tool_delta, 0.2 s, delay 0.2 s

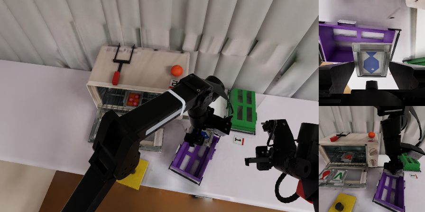R 295 578 206, -2 87 50, -100 0 -6, 30. L 141 667 310, 24 97 -8, 39 -2 92, 66. Camera 793, 0 84 53, 100 0 0

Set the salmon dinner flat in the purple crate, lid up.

R500500500500500500501 L496497516505497509497
